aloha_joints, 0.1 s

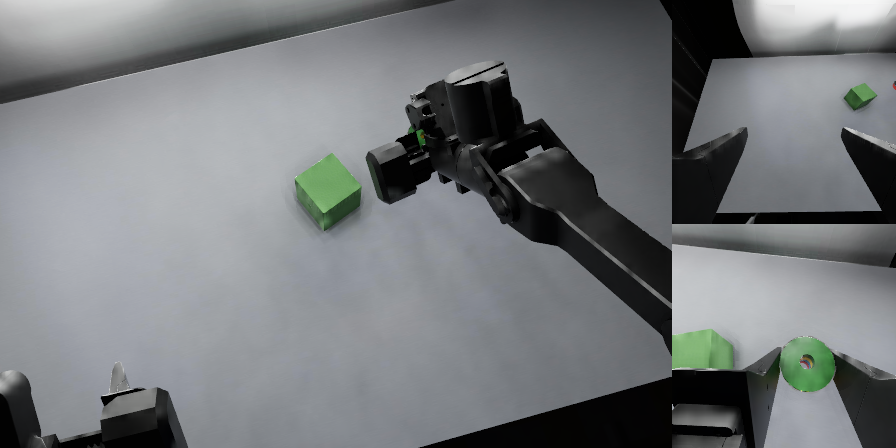R joints 11 129 99 -16 0 0, 586 -139 81, 69 14 -71, 19 -98 -1, 37. L joints -1 69 73 -45 0 1, 345 247 280, 75 -1 -66, -2 -100 -1, 86. Camera 242 61 744, 36 -10 -93, -25 -97 0
[-0.014, 1.203, 1.271, -0.786, -0.002, 0.016, 1.00, 0.185, 2.246, 1.725, -0.271, -0.004, 0.004, 0.44]

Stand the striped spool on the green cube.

[-0.014, 1.203, 1.271, -0.786, -0.002, 0.016, 1.00, 0.185, 2.235, 1.732, -0.283, -0.004, 0.004, 0.00]
